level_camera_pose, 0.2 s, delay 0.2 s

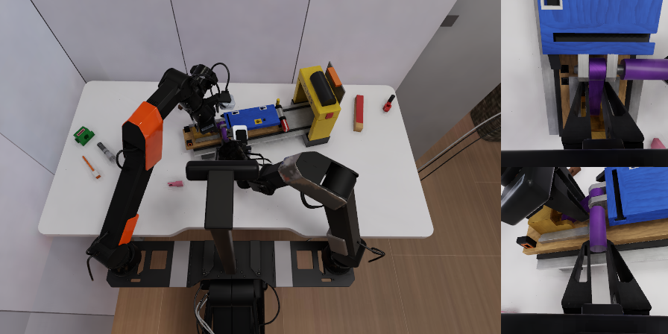R -59 799 499, -33 41 85, 93 28 23, 16. L -94 814 558, 35 93 8, 26 -2 -97, 12. Camera 896, 2 89 46, 100 -2 0
R485700375467541585593528523016 L477703390535593508526498403012

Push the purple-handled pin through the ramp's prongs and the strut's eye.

R485700377467541585593528523000 L477704389535593507526497403000
